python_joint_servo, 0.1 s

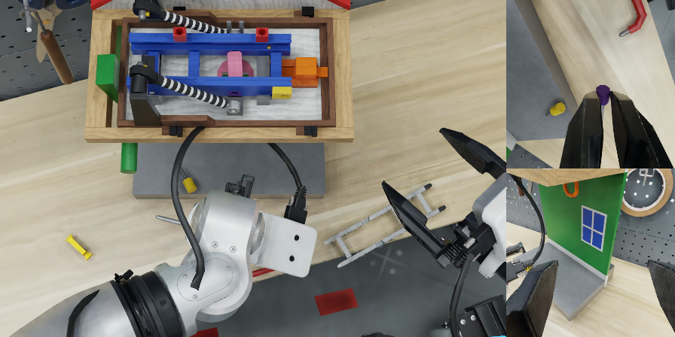R joints -1 -70 43 -27 36 -27 -25, 238 -126 202, 88 45 -16, 47 -88 5, 69. L joints -63 33 -76 -6 38 49 -73, 249 66 67, 16 7 -99, -87 49 -11, 9. Camera 116 59 791, 26 -6 -96, -24 -97 0
right.servo_j([-0.025, -1.227, 0.745, -0.474, 0.625, -0.474, -0.437])
right.gripper.move(0.069)
left.servo_j([-1.104, 0.569, -1.328, -0.112, 0.671, 0.860, -1.280])
left.gripper.move(0.009)

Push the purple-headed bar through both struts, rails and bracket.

right.servo_j([-0.067, -1.133, 0.743, -0.499, 0.450, -0.498, -0.482])
right.gripper.move(0.070)
left.servo_j([-1.123, 0.737, -1.337, -0.396, 0.662, 0.798, -1.220])
left.gripper.move(0.000)
